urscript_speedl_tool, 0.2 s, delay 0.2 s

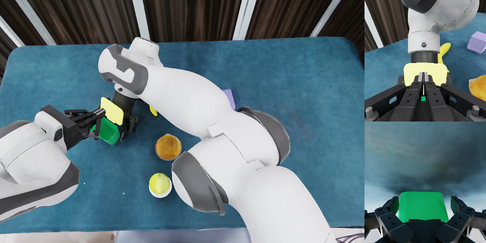R -255 843 326, -43 64 -64, 83 -1 -56, 85. L -254 703 329, 48 51 72, 83 1 -56, 1. Camera 857, -2 92 40, 100 2 0

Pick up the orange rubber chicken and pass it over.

speedl(in_tool([-0.003, 0.000, -0.017, 0.00, 0.00, 0.00]), a=5) # right
rq_move(0) # right
speedl(in_tool([0.084, 0.052, -0.027, -0.24, -0.10, 0.19]), a=5) # left
rq_move(131) # left
